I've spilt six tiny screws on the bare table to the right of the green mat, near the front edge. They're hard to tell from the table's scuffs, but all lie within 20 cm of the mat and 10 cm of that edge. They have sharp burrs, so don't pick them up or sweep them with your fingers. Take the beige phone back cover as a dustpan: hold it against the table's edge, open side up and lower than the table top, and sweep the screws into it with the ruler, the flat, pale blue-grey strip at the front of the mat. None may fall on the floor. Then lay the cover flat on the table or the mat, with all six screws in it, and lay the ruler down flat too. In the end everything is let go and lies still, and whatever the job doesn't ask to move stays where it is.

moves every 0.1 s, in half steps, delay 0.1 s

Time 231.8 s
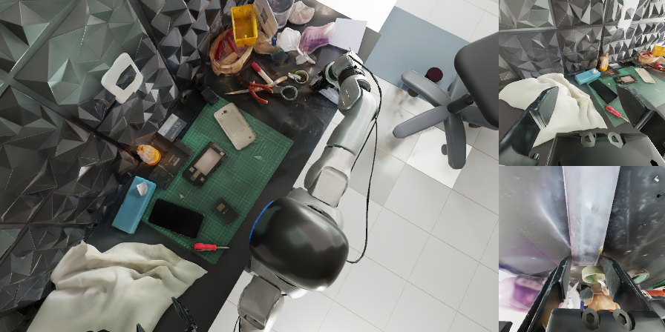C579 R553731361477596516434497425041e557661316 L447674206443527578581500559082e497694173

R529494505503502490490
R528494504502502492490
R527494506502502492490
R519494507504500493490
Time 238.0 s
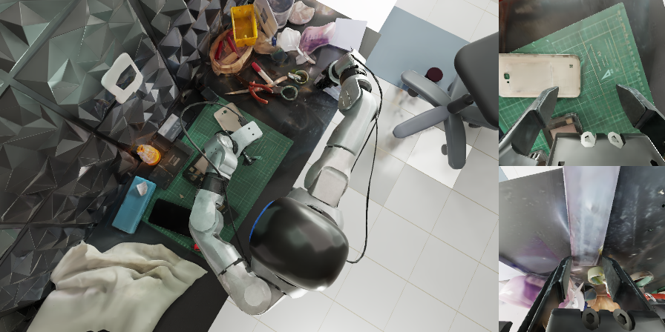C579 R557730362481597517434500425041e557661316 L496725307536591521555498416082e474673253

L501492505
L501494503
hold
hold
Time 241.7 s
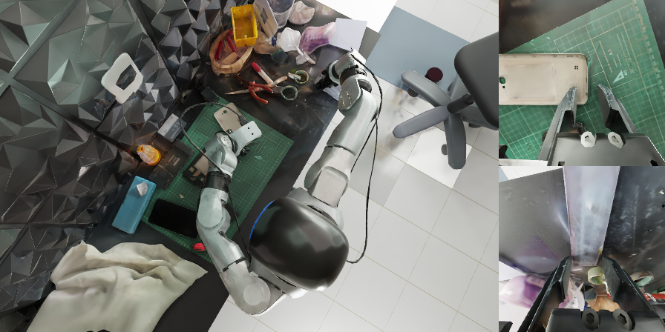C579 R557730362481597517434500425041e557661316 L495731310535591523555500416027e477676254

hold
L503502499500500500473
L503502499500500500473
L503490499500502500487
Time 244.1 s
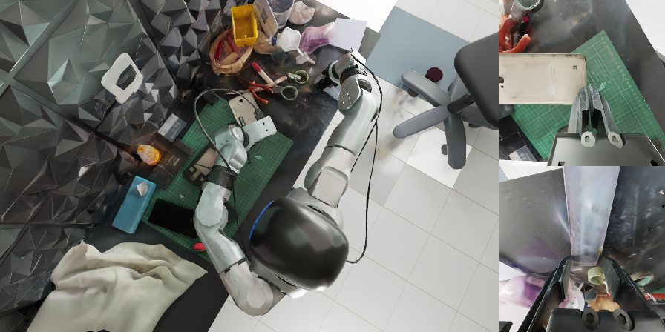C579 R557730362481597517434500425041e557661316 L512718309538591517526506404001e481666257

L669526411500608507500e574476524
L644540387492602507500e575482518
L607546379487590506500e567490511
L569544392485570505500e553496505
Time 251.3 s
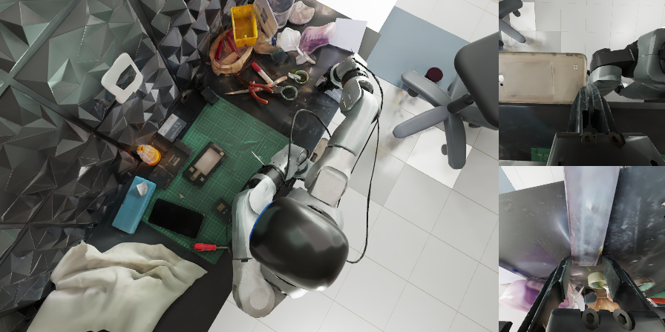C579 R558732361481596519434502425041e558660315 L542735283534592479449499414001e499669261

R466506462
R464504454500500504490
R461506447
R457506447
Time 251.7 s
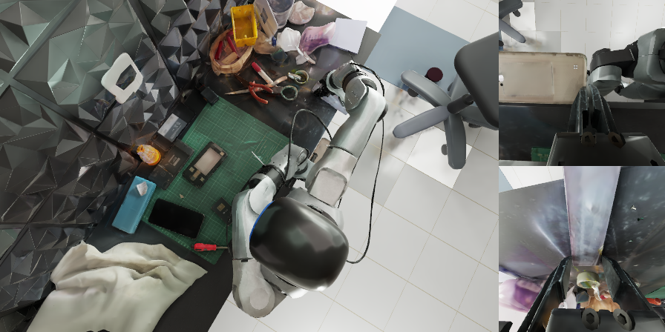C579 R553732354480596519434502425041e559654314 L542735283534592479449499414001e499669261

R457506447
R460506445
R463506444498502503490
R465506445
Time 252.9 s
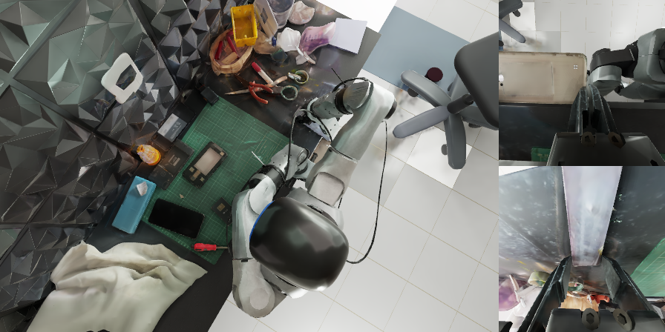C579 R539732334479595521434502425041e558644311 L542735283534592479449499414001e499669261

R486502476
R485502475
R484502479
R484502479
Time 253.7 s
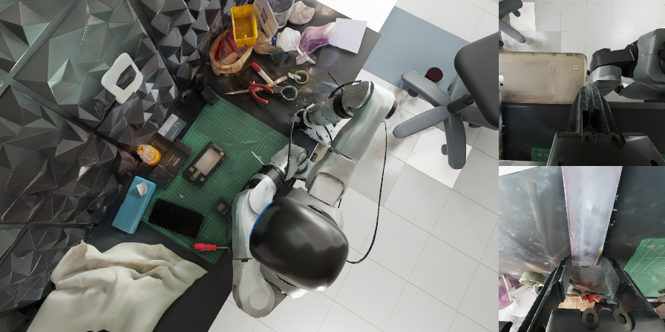C579 R537732330479595521434502425041e558643311 L542735283534592479449499414001e499669261

R492502491
R492502491
R493502489
R493502489
R495502493
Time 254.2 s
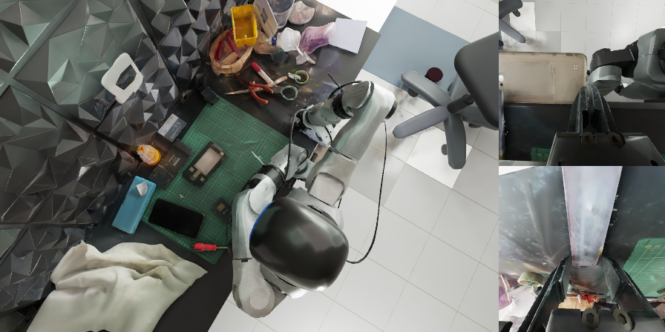C579 R536732330479595521434501425041e558643310 L542735283534592479449499414001e499669261

R496502495
R498502496
R498502496
R502498501
R504494505498500499490
R509484512498504499490
R516474521499510497490
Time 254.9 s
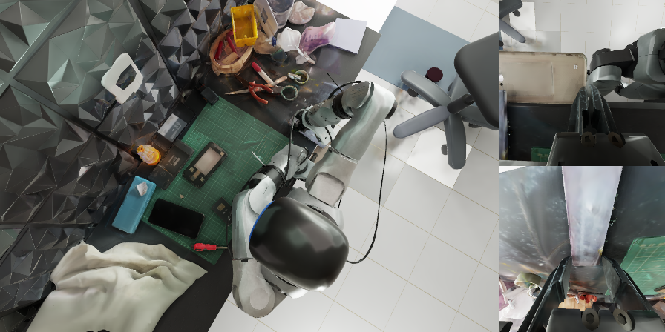C579 R536731329478596519434499425041e558643310 L542735283534592479449499414001e499669261

R516474528502526497490
R515478525499538497490
R515488525499544497490
R519492527502546497490
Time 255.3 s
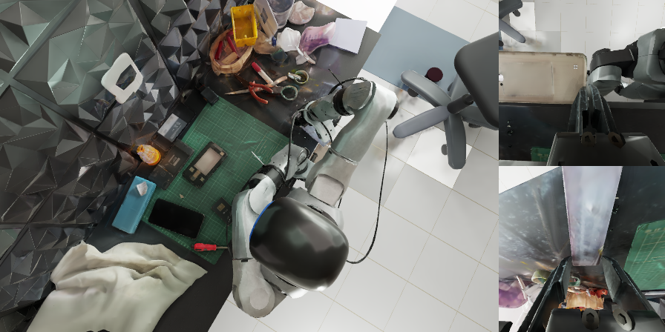C579 R538728333483596521421499439041e557640309 L542735283534592479449499414001e499669261

R517496526503548499490
R516498523503548499490
R516498523503548499490
R516498523503548499490
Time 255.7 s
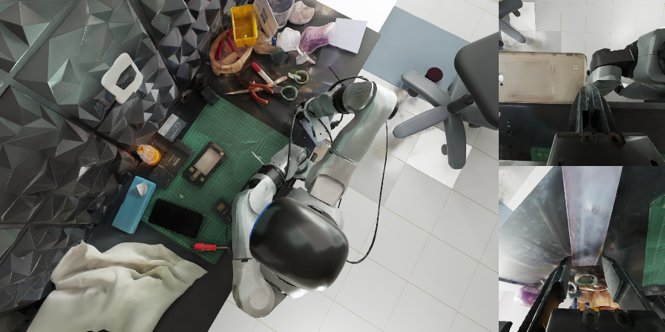C579 R540728336490596525407500463041e557641309 L542735283534592479449499414001e499669261

R516496523503548499490
R516496523504548498490
R515496522504548498490
R513496521503548499490
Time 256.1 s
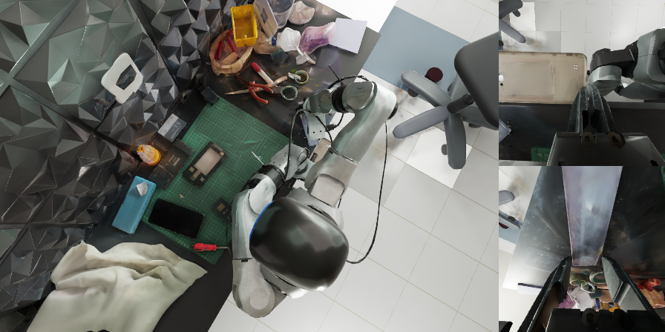C579 R542728338498596527400501490041e558642310 L542735283534592479449499414001e499669261

R513496521503548499490
R513496521503548499490
R511494520505546499490
R510494519505546499490
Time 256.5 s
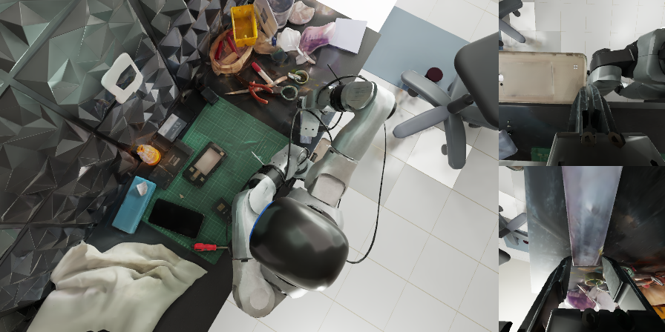C579 R544728340506596527402501519041e558644311 L542735283534592479449499414001e499669261

R510496519505548499490
R507500516503548499490
R508500518503548499490
R508500518504548500490
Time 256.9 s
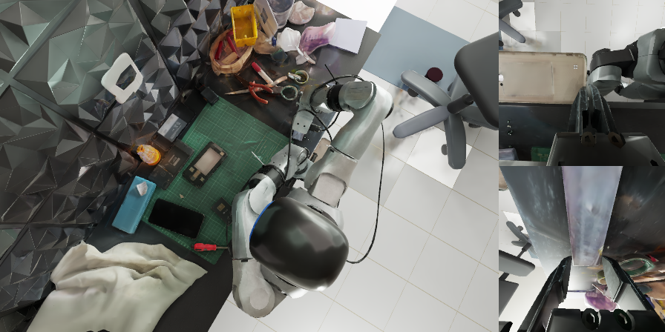C579 R544729341514596524411502545041e558646312 L542735283534592479449499414001e499669261

R507500516505540499490
R505500515505534499490
R502498513505520499490
R502494513504510500490
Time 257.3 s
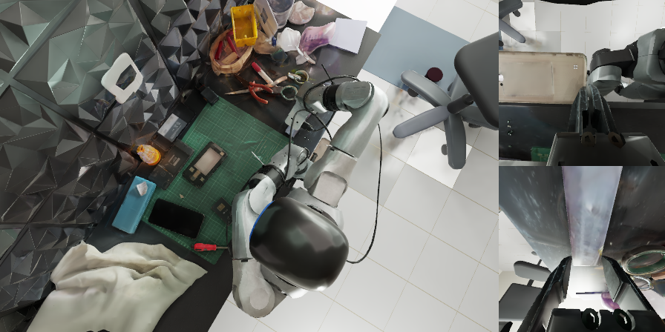C579 R545730342520596521422502562041e558649313 L542735283534592479449499414001e499669261

R500492512
R498494511
R498492511
R499494509
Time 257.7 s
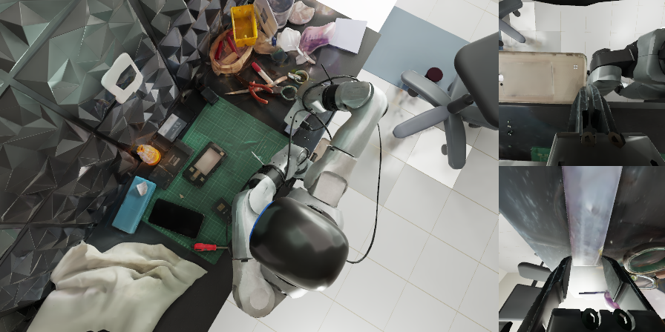C579 R545730343520596521423502563041e558649313 L542735283534592479449499414001e499669261

R499494506
R499496506
R500496504
hold
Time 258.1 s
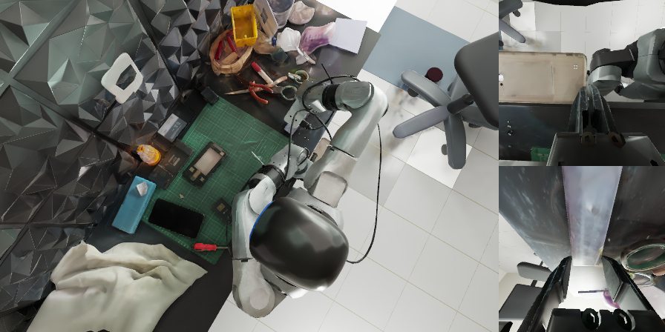C579 R545729344520596522423501564041e558649313 L542735283534592479449499414001e499669261

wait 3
R500508500
R500514500501498498490
R502518501504500498490
R504516500505500496490
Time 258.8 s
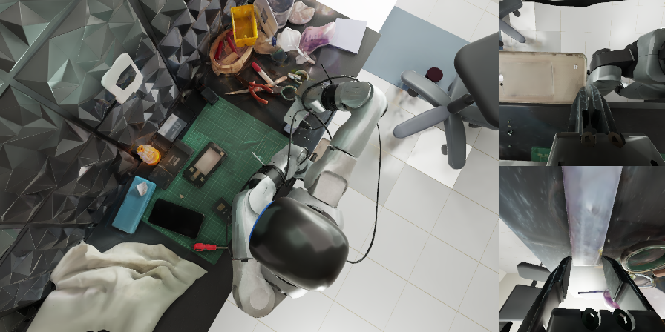C579 R545731344520595522423501564041e558650313 L542735283534592479449499414001e499669261

R509510496502498497490
R511508493502496497490
R516506488499494497490
R518504485499494497490
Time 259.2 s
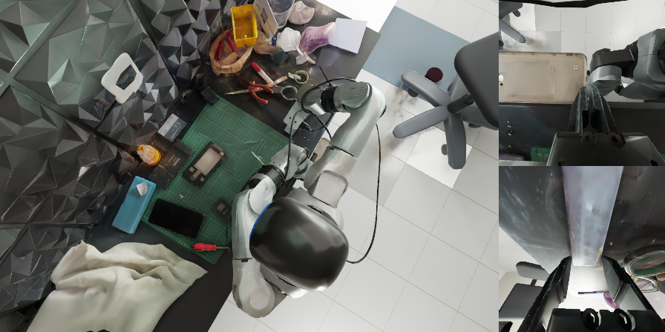C579 R546732343520595525422500563041e558650313 L542735283534592479449499414001e499669261

R528504475499488497490
R534502469501486498490
R541504461499484497490
R538504458499482497490
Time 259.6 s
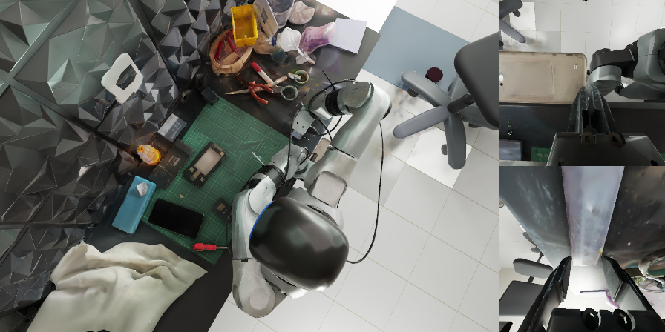C579 R551732339519594527418500557041e558647312 L542735283534592479449499414001e499669261

R541506452499488497490
R544504444499492497490
R548504445
R553504448
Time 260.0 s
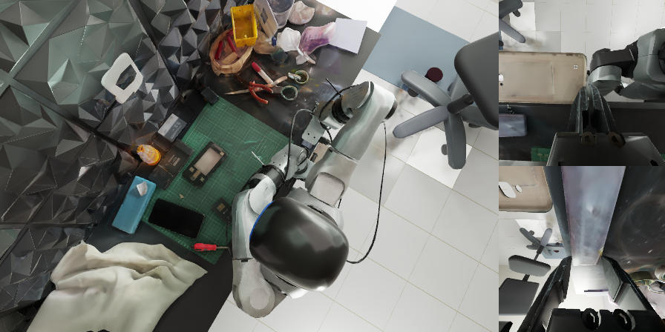C579 R558731332518594530415500552041e558644311 L542735283534592479449499414001e499669261

R543504462
R531502474
R519488483
R514474487
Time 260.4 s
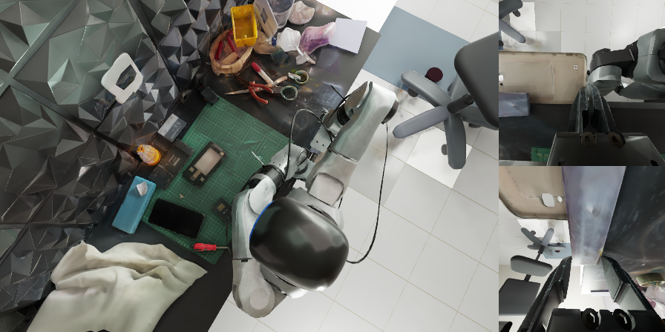C579 R562731329518594530414499552041e558641309 L542735283534592479449499414001e499669261

R507472492
R499482497493502500490
R495494513493504500490
R492502526494504499490
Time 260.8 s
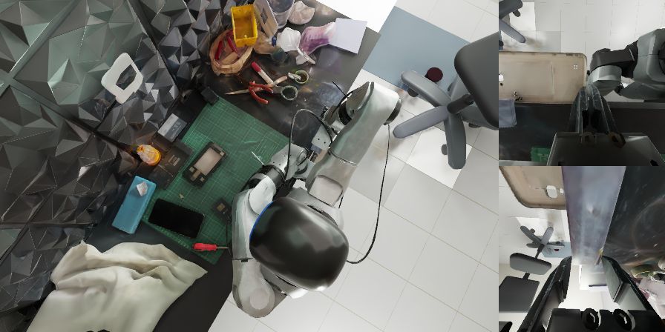C579 R561726331517594530414499551041e557638308 L542735283534592479449499414001e499669261

R494506531
R496508523
R499508518
R499510513
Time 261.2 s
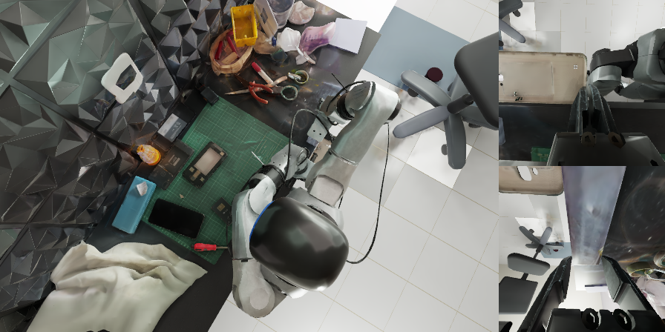C579 R558727336517594529414500551041e557639308 L542735283534592479449499414001e499669261

R499510509
R500510507
R500510507
R500510507
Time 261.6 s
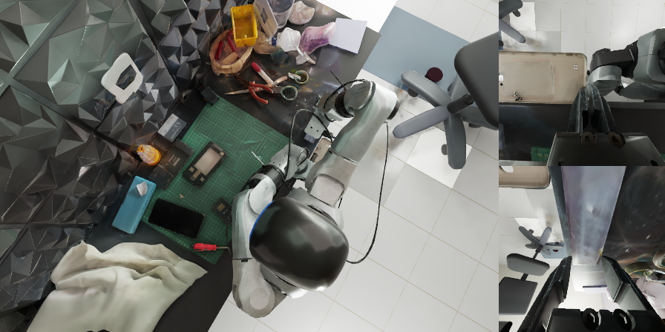C579 R557728338517594528415500552041e558641309 L542735283534592479449499414001e499669261

R500508507
R502506504
R504504500
R505504499
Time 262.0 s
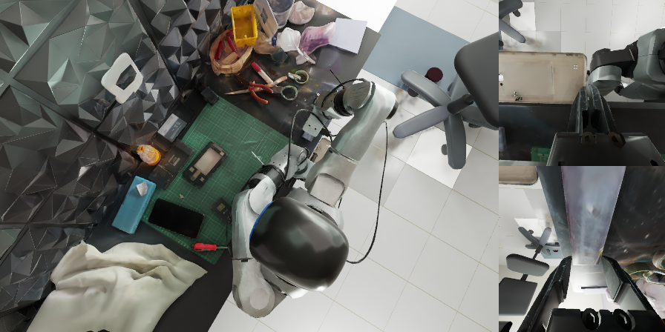C579 R556729340518594528415500552041e558643310 L542735283534592479449499414001e499669261

R506504497
R506504497
R505504496
R506504497
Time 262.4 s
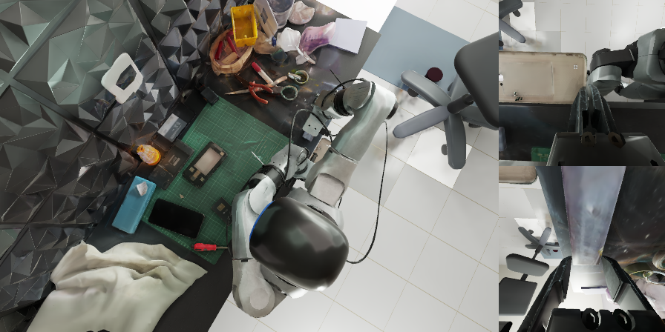C579 R556729340518594528415500552041e558643310 L542735283534592479449499414001e499669261

R506502497
R505502499
hold
hold
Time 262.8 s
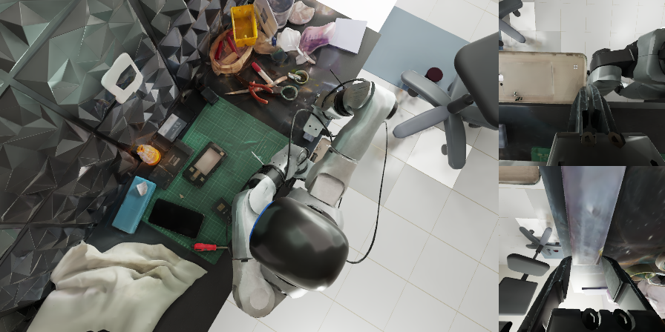C579 R557729339518594528415501552041e558643310 L542735283534592479449499414001e499669261

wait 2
R500504500
R500510500
R500512500
R501510503
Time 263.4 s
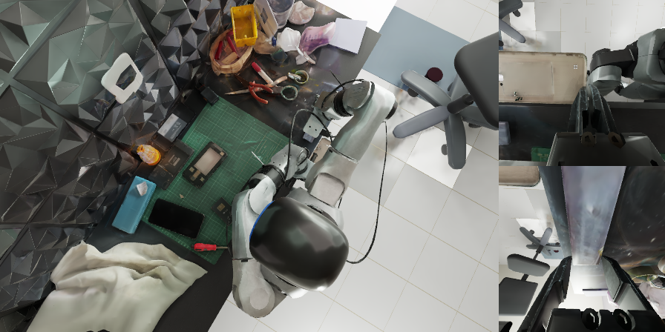C579 R557731339518594527415502552041e558644311 L542735283534592479449499414001e499669261

R501508503
R499504502
R500502500
hold
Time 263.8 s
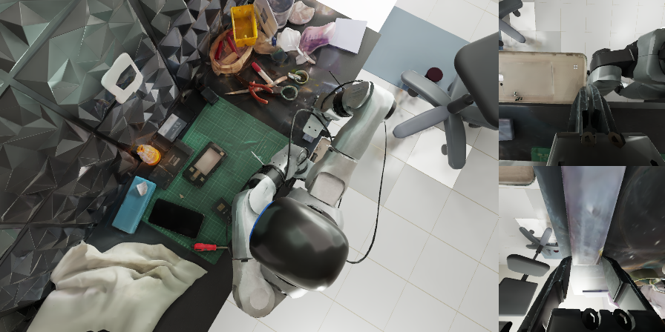C579 R557732339519594528415501552041e558645311 L542735283534592479449499414001e499669261

hold
R498500499500500500519
R498500499500500500520
R498500499500500500516
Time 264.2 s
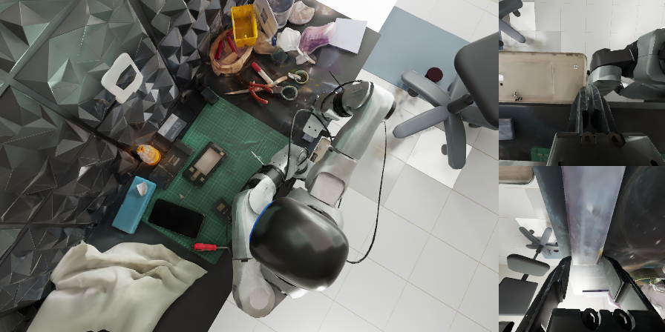C579 R557732339519594528415501553058e558645311 L542735283534592479449499414001e499669261

hold
hold
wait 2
R498486499
R498472499
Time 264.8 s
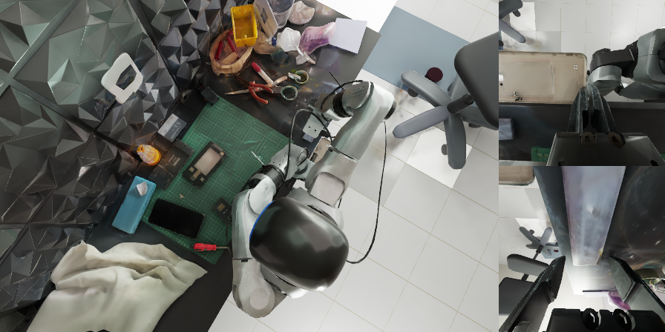C579 R557731339519594528415501552059e558644310 L542735283534592479449499414001e499669261

R502452513
R507440525
R515430546
R522426559
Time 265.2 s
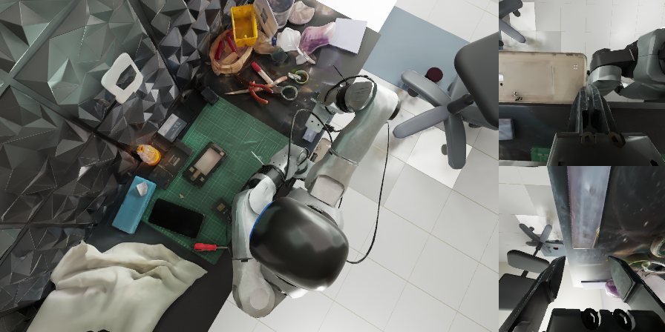C579 R558721343519594529414502551059e557639308 L542735283534592479449499414001e499669261

R516450544
R506474522
R500492507
R500494507
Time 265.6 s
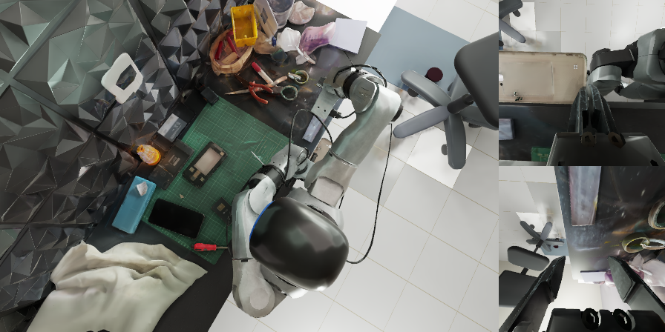C579 R560716348519594527414502551059e557636306 L542735283534592479449499414001e499669261

R500492507
R500494507
R500496504
R500496504
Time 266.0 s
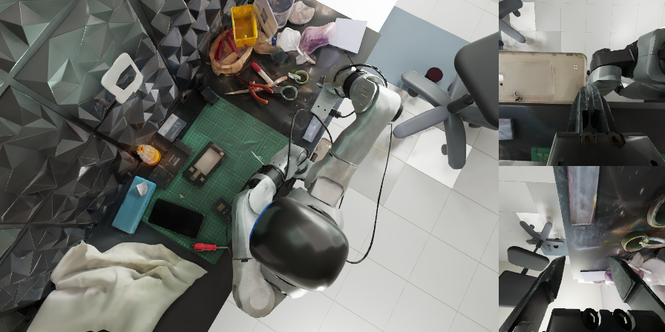C579 R560715349519594528415502552059e557636306 L542735283534592479449499414001e499669261

hold
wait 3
L504496498501504503500
L510492494502510504500
L510482494501512503500
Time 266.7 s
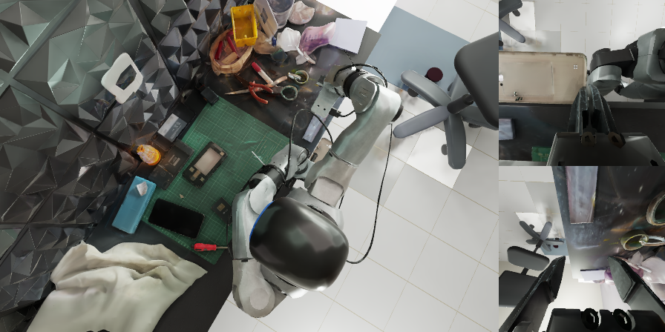C579 R560715349519594528415501552059e557636306 L543734283532592479448499414001e500668261

L511476493500512500500
L510468490498508499500
L508464491498506499500
L512462486496506495500
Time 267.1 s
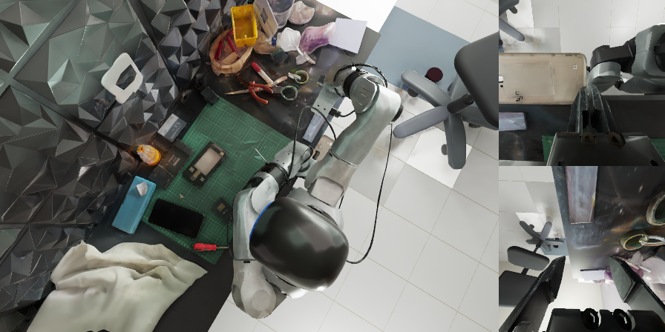C579 R560715349519594528415501552059e557636306 L541730285528594482448499415001e500665262

L520462482493508492500
L520474482493506492500
L520486482495506493500
L520496482495506493500
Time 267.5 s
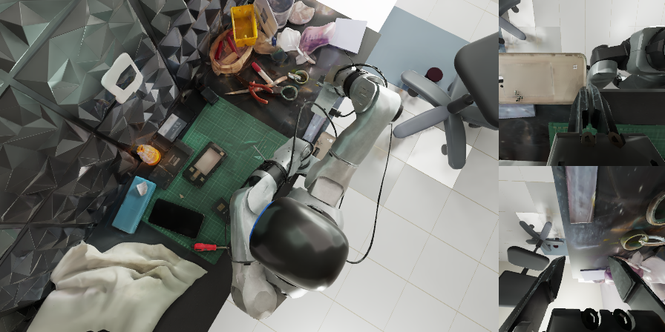C579 R560715349519594528415501552059e557636306 L541726285529594481447499415001e498661262

L517498482494506494500
L516498484494506494500
L518496485496506495500
L516498488497506494500
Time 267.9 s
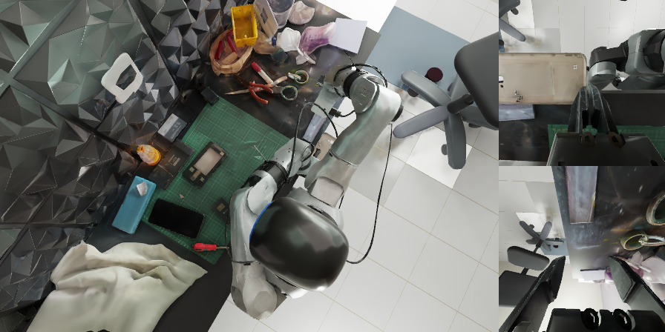C579 R560715349519594528415501552059e557636306 L542725284530593480446499416001e499661262

L510498490
L507500492
hold
hold
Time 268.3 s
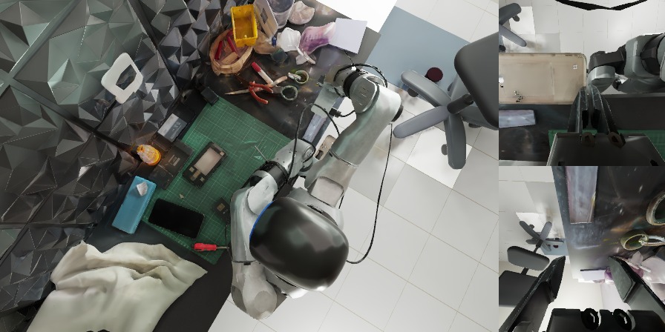C579 R560715349519594528415501552059e557636306 L543725283531592478444499417001e499662262

hold
L493500505500498500500e496498500
L476496514502492501500e482496499
L448494526503482499500e460492498
L419494532503472499500e438492492
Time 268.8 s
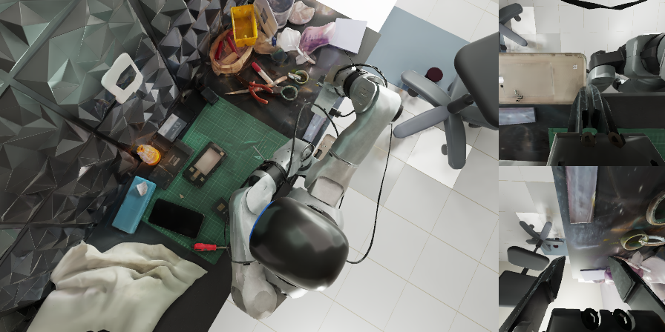C579 R560715349519594528415501552059e557636306 L540724285533592480449500414001e495661261

L400498530503468499500e426492485
L389504521500466500500e419494476
L381508510500464500500e417498468
L382514496497464501500e418500462
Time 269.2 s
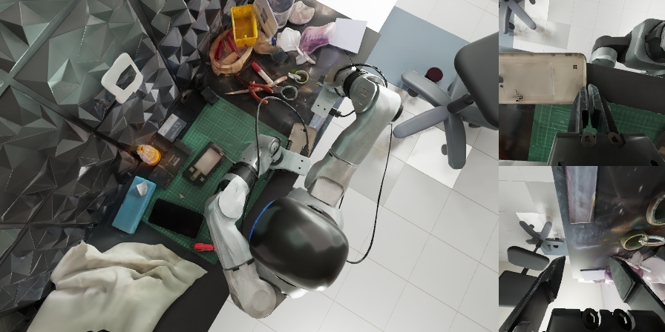C579 R560715349519594528415501552059e557636306 L520723290540591489471501404001e481660257

L392516484497466501500e427500458
L411518478497472501500e442502460
L430516478497478501500e457502466
L456512484496488502500e475502479
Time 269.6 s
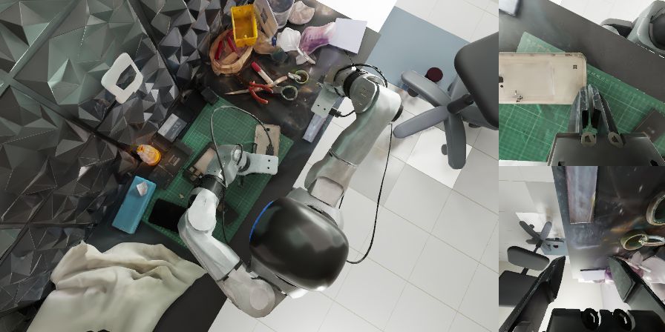C579 R560715349519594528415501552059e557636306 L503726287543590496492499400001e470661251

L480506491e489500491
L492502498
L494500499
L495498501
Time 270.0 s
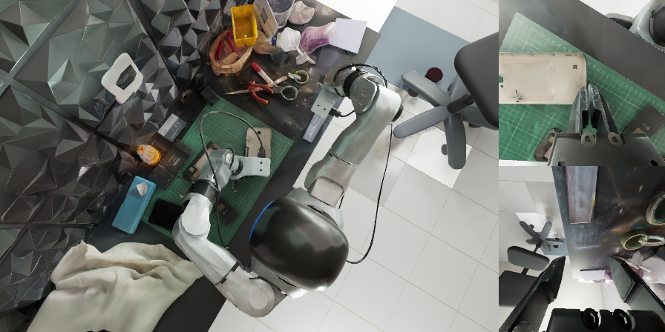C579 R560715349519594528415501552059e557636306 L501727286543590496494498400001e468661249

L495498501
L497498501
hold
hold
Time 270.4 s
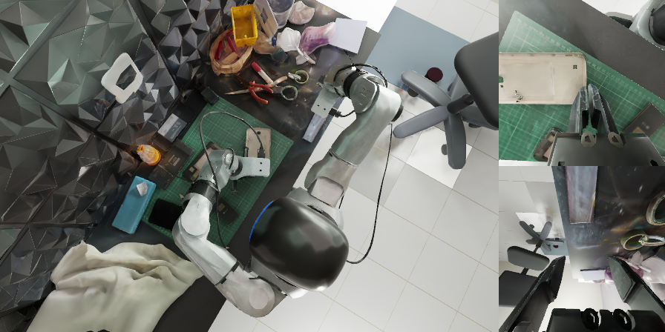C579 R560715349519594528415501552059e557636306 L501727286542591495494498400001e468661249

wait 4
L499504502
L499508502
L499510502
L501512498
